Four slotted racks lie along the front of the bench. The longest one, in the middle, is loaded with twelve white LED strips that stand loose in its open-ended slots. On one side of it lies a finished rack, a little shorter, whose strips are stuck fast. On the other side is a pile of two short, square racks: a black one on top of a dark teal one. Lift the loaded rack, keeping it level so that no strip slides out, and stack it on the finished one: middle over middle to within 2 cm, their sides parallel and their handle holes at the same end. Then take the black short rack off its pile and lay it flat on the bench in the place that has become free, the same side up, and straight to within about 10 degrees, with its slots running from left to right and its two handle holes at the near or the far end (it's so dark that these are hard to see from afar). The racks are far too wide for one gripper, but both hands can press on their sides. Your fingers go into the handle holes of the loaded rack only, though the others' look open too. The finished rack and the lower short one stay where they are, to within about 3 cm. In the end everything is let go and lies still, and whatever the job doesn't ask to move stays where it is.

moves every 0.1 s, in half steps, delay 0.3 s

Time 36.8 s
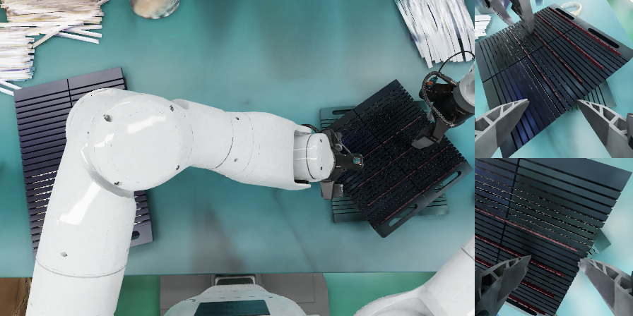C578 R610698309491599487558516580082e588582266 L559699288554584508499511401079e466589278

R484500495 L511484519504498494500
R484500495 L511484521504498494500
R472502494498502504500 L498484522504500494500
R461502491 L488486523504502496500
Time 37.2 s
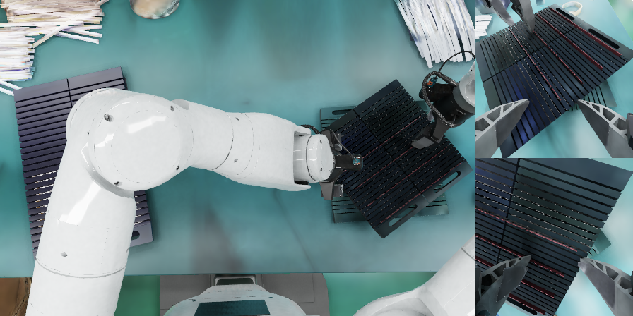C578 R610698309491599487558516580082e587582266 L559699288554584509499511401079e465589278

R453502491498502504500 L478488525504502496500
R460502493 L486486523504500496500
R458502493498502506500 L486486523504500496500
R454502493498504506500 L484486523504502496500
R450500493498504506500 L478488525504504494500
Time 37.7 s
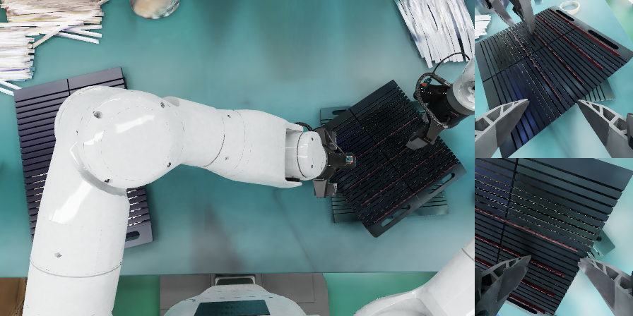C578 R606698308491599487560516579082e587580266 L555699289554584507497511401079e463588278

R450500493498504506500 L478488525506502494500
R450502493498504506500 L478488523504502496500
R452502493498502506500 L482488523504502496500
R452500493498502504500 L482486523504502496500
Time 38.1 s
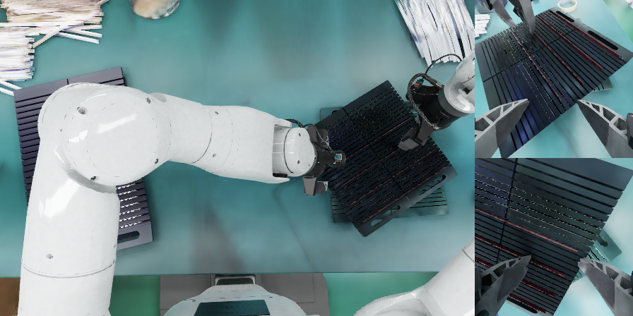C578 R601699308490599488563516576082e586578266 L549699290555584506493511401079e459586279

R450500493498504504500 L480486523504502494500
R448498492498504506500 L478488523504504494500
R448498492498502506500 L478488523504504496500e490482495
R448500492498502506500 L481488521e494480494
